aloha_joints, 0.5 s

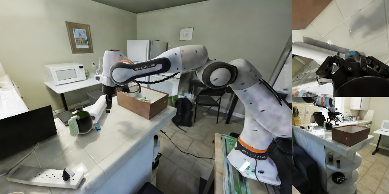R joints 16 44 5 -59 -3 115 -30, 768 266 105, 18 9 -98, -75 66 -8, 63. Camera 262 676 471, 45 -79 -42, -86 -51 2
[0.280, 0.775, 0.082, -1.033, -0.052, 2.013, -0.515, 0.72]

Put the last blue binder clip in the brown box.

[0.343, 0.831, 0.091, -0.949, -0.082, 1.975, -0.522, 0.72]
